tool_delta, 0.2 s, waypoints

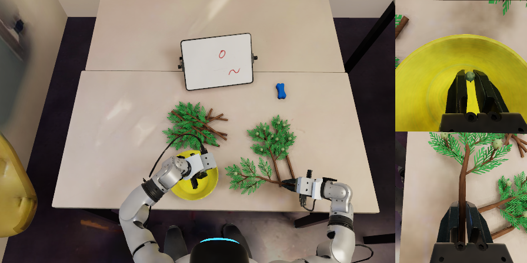R 278 937 215, -78 56 28, 17 -25 95, 8. L 11 954 257, 50 85 13, 30 -3 -95, 11. Camera 1008, -1 92 40, 100 1 0

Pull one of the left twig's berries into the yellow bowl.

R500500500500500500492 L487493510502500500498
